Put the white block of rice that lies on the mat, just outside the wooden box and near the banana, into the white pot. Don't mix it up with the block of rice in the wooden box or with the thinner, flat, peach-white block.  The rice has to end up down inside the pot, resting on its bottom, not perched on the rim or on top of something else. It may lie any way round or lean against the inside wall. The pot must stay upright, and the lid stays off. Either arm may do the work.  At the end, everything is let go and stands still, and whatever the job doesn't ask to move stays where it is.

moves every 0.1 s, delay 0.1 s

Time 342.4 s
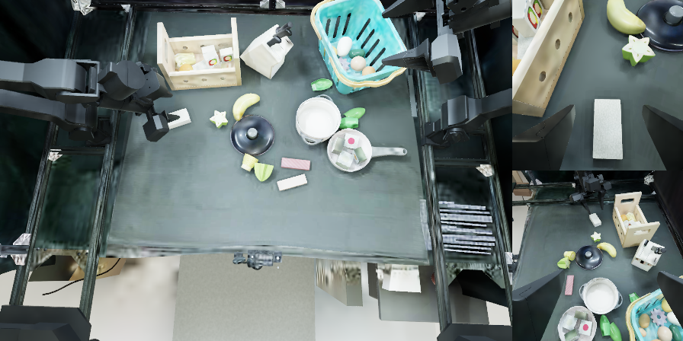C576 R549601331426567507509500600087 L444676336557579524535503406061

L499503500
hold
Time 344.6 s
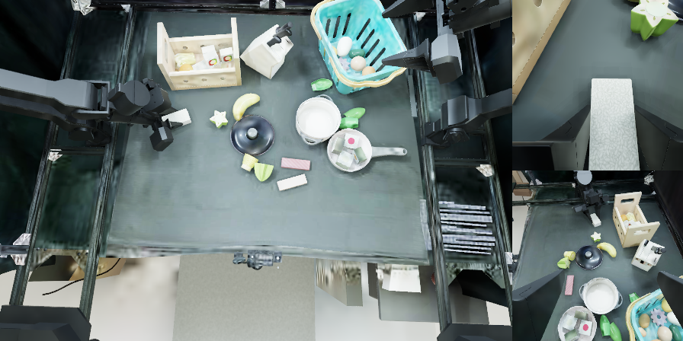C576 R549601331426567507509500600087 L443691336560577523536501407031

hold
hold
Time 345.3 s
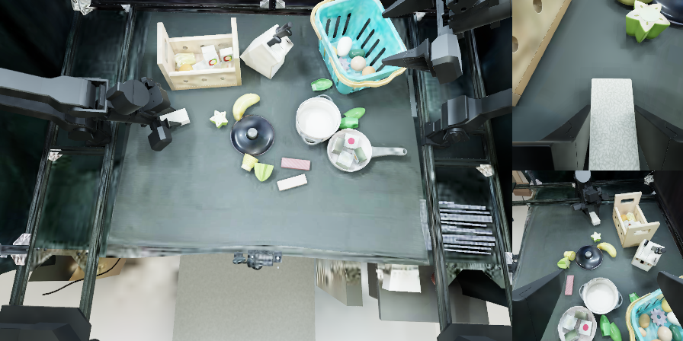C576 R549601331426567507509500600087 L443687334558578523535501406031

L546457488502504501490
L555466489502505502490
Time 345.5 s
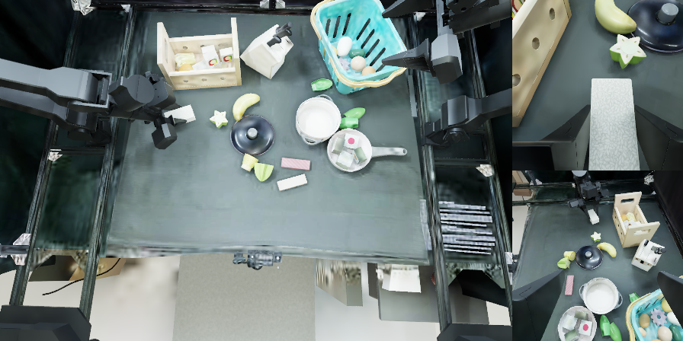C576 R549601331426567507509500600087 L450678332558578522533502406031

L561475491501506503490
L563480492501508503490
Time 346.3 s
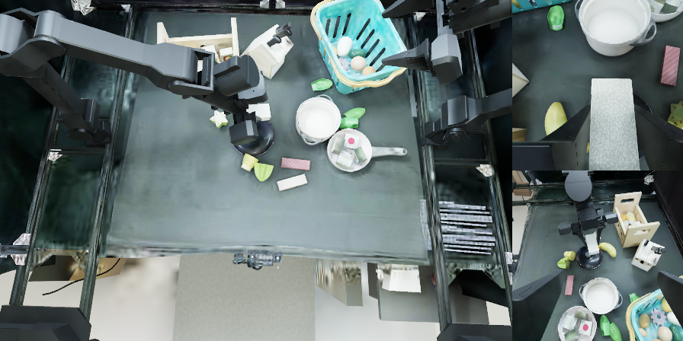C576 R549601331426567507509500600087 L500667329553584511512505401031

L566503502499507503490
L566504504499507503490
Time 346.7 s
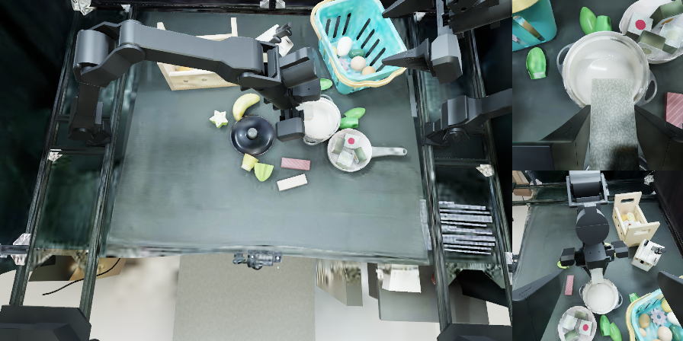C576 R549601331426567507509500600087 L526670331549587504503504400031

L532505504
L520503503
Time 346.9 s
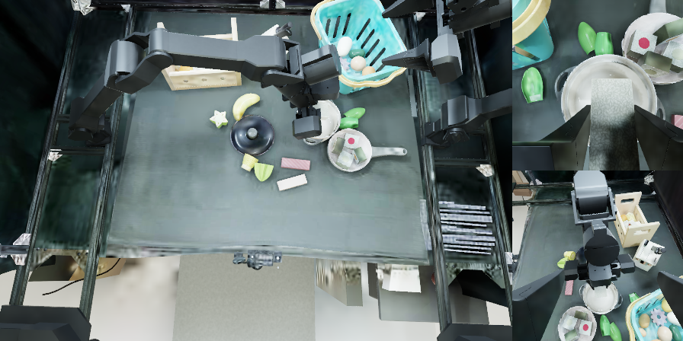C576 R549601331426567507509500600087 L535671332549587503501503400031

L509501502
L503499500
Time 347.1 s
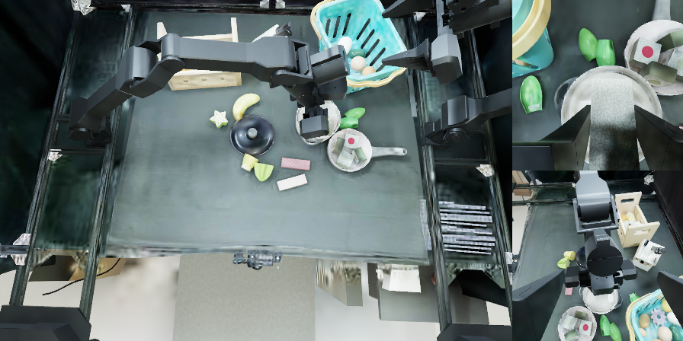C576 R549601331426567507509500600087 L538672332549587503501503400031

hold
hold
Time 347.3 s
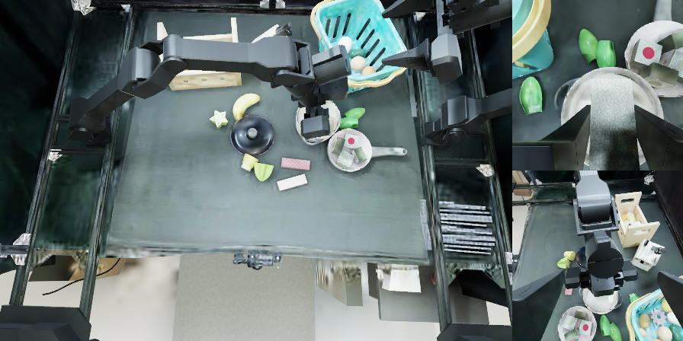C576 R549601331426567507509500600087 L538672333549587503501503400031

hold
L501498501
hold
L500498500
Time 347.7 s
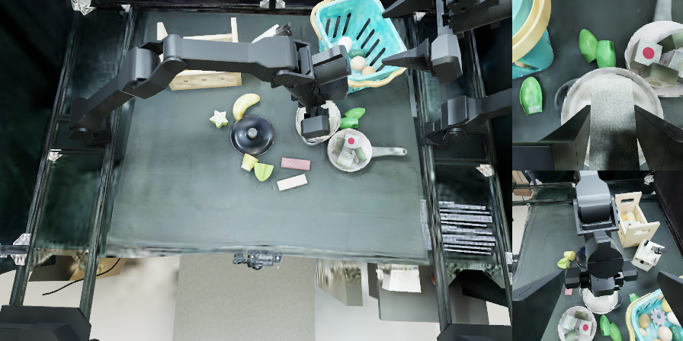C576 R549601331426567507509500600087 L538672333549587503501503400031

hold
hold
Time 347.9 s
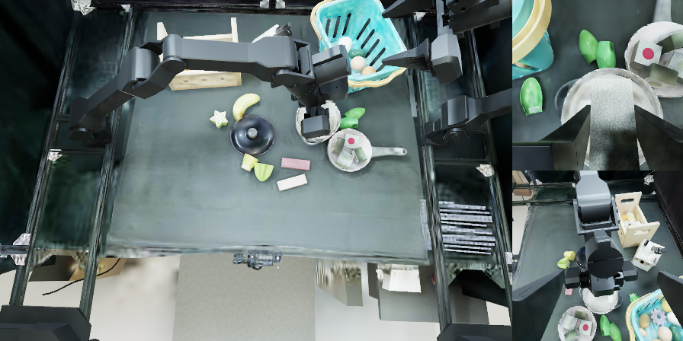C576 R549601331426567507509500600087 L538672333549587503501503400031

hold
hold
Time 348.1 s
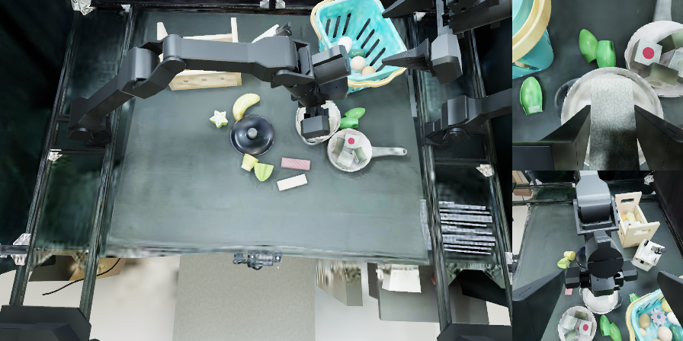C576 R549601331426567507509500600087 L538672333549587503501503400031

L501505500500501501490
L501510500
L501520499501501503490
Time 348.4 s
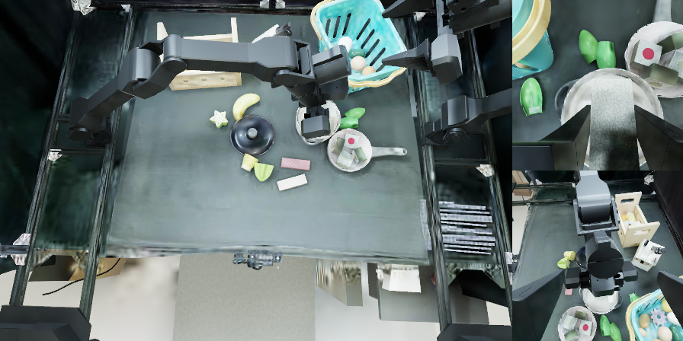C576 R549601331426567507509500600087 L538673333549587503501503400031

L501527498501501505490
L501527499500501505490
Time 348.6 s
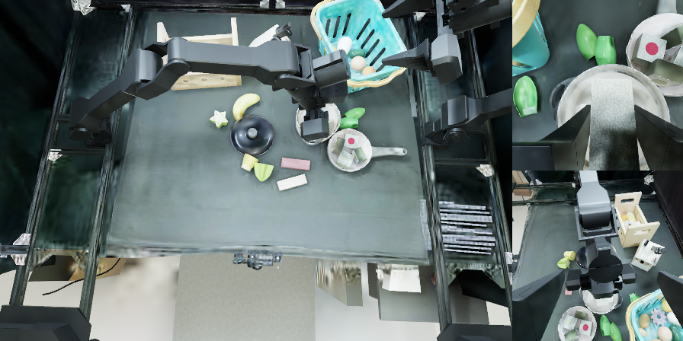C576 R549601331426567507509500600087 L538677332547588503500503400031

L500525499500501504490
L501519499
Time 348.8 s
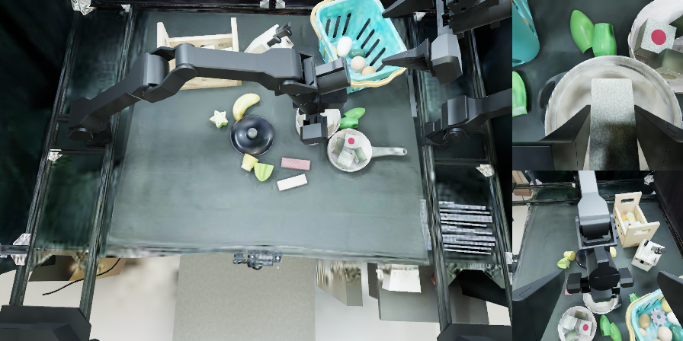C576 R549601331426567507509500600087 L538682332544590503499504400031

L500517499500500502490
L500511500
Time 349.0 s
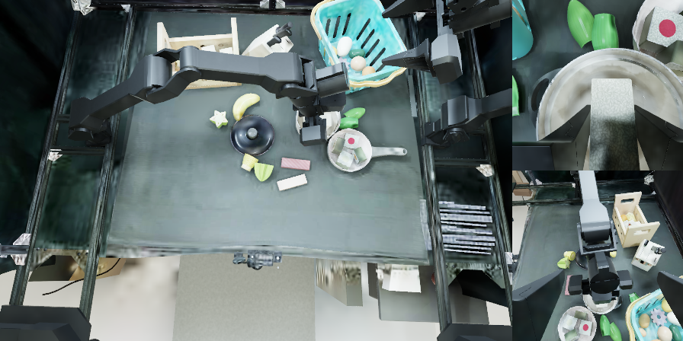C576 R549601331426567507509500600087 L538686332543590503499504400031

L500507500
L500503500
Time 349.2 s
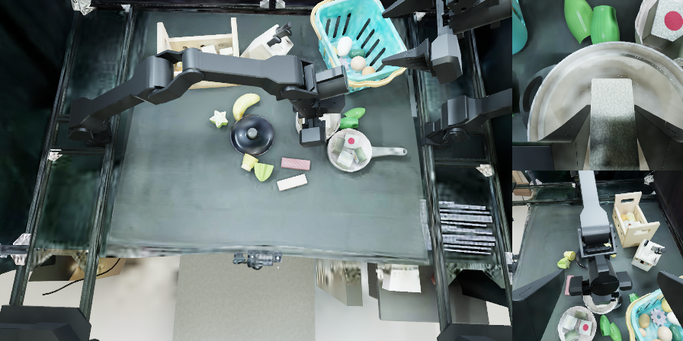C576 R549601331426567507509500600087 L538688332542591503499504400031

L500502500
hold
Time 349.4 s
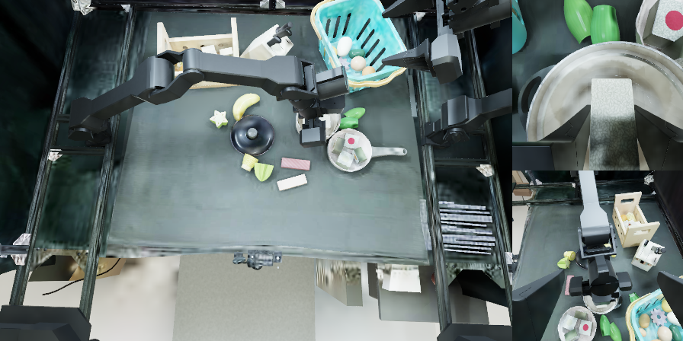C576 R549601331426567507509500600087 L538688332542591503499504400031

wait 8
L500501500500500501517
L500500500500500501517
L500499500500500500517
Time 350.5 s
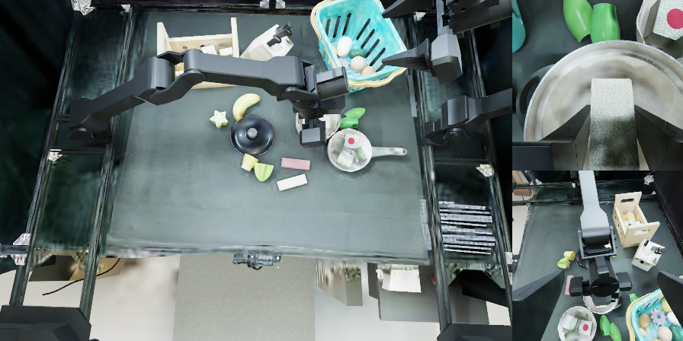C576 R549601331426567507509500600087 L538689332541591503499504400039

hold
L500496500
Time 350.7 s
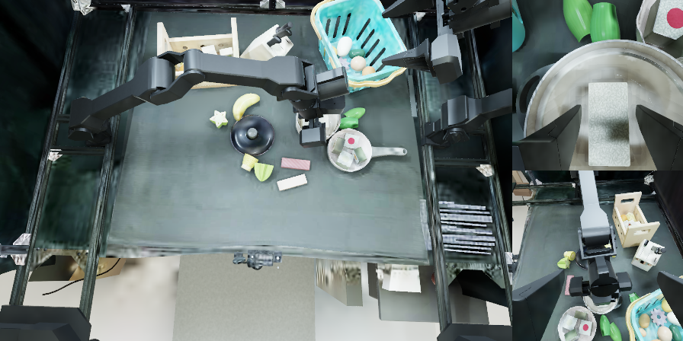C576 R549601331426567507509500600087 L538689332542591503499504400049

L499491500
L499481500500500498500
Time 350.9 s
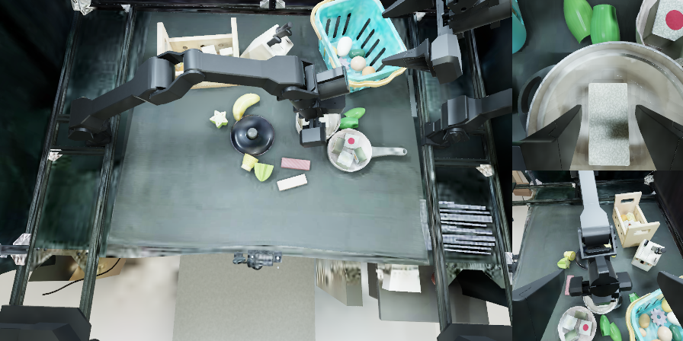C576 R549601331426567507509500600087 L538688332542591503499504400048

L499473500500500496500
L497466500500499495500
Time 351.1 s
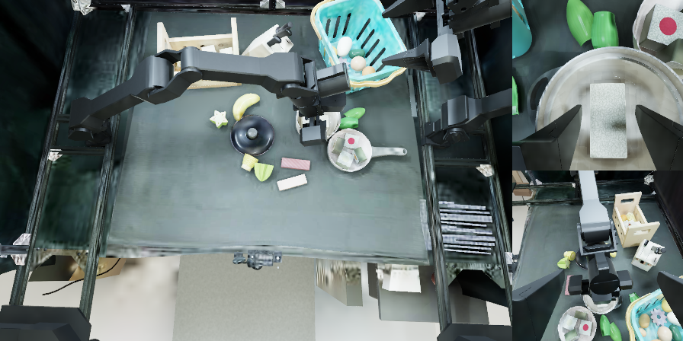C576 R549601331426567507509500600087 L538684332543590503499504400048

L497461499500499495500
L487465499500500496500
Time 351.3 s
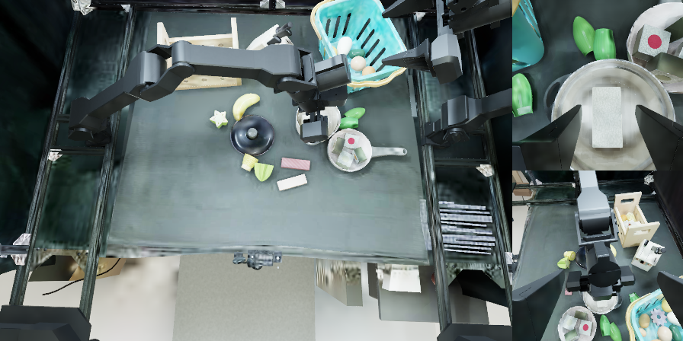C576 R549601331426567507509500600087 L538676332546589503499504400048

L478469498500500497500
L474477498500500497500
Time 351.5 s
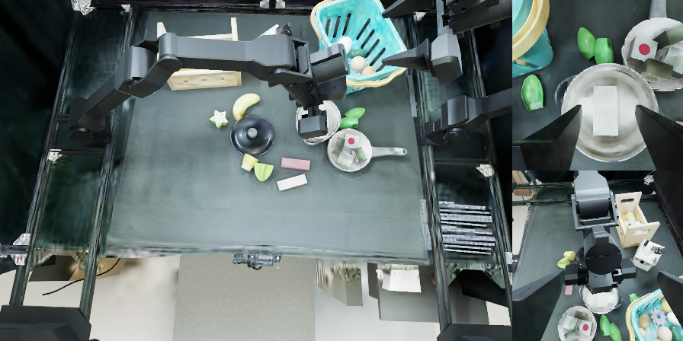C576 R549601331426567507509500600087 L535669332549587503500504400048

L474484499
L480491499
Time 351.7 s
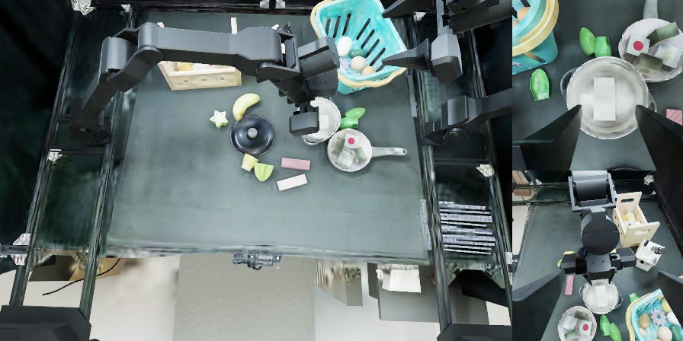C576 R549601331426567507509500600087 L530665331550586503500504400048

L487495500500500499500
L494498500
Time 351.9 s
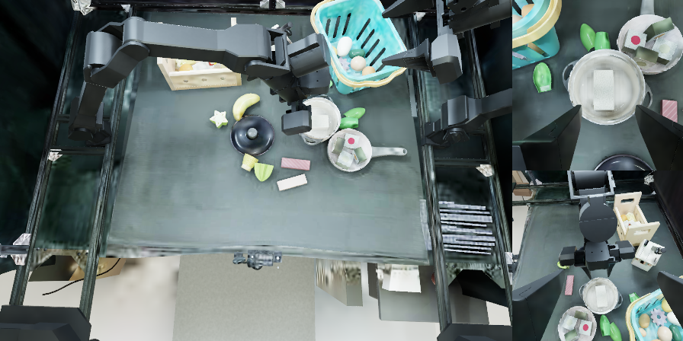C576 R549601331426567507509500600087 L526663331551586503500504400048

L498499500
hold
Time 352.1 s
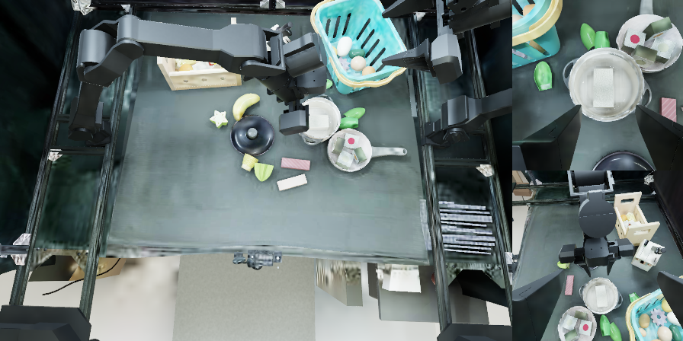C576 R549601331426567507509500600087 L526663331552586503500504400048

hold
hold
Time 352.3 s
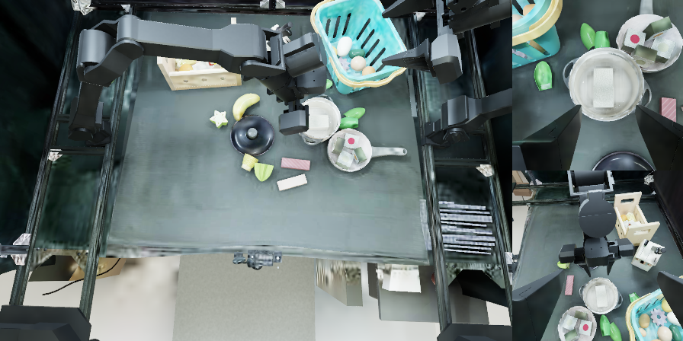C576 R549601331426567507509500600087 L526663331551586503500504400048

hold
hold
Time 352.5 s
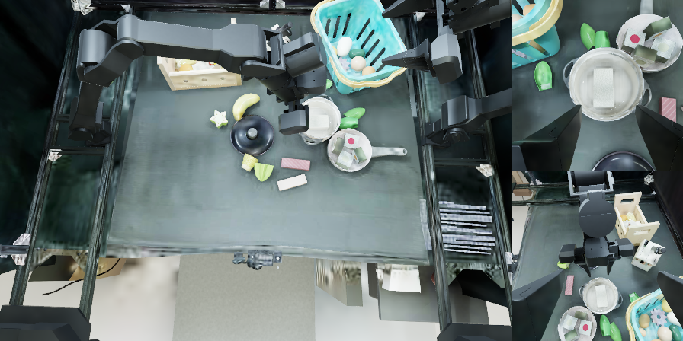C576 R549601331426567507509500600087 L526663331551586503500504400048

hold
hold
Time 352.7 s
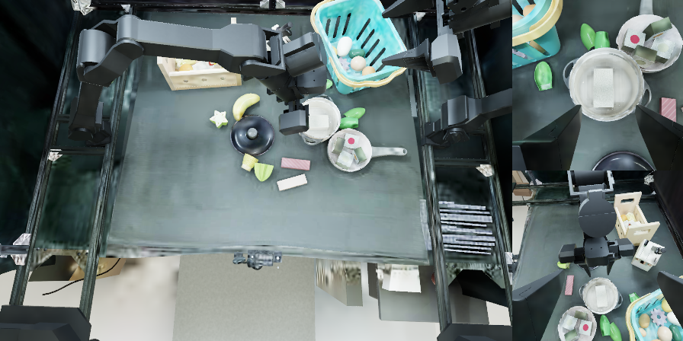C576 R549601331426567507509500600087 L526663331552586503500504400048

hold
hold
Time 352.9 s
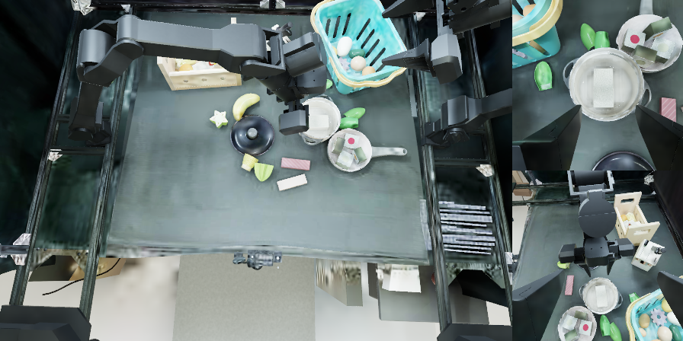C576 R549601331426567507509500600087 L526662331551586503500504400048

hold
hold
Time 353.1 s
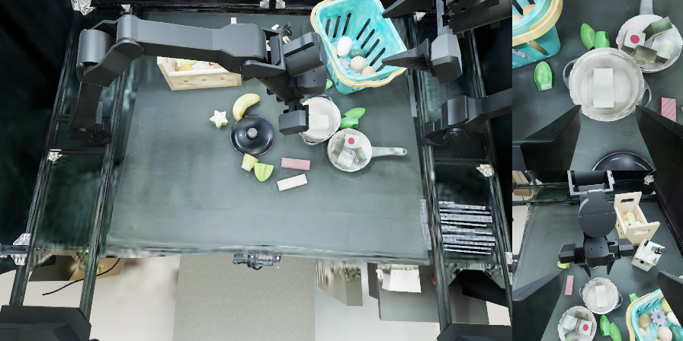C576 R549601331426567507509500600087 L526663331551586503500504400048

hold
hold
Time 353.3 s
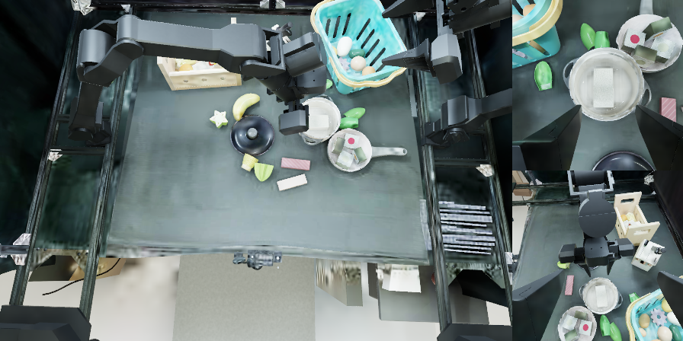C576 R549601331426567507509500600087 L526663331551586503500504400048

done
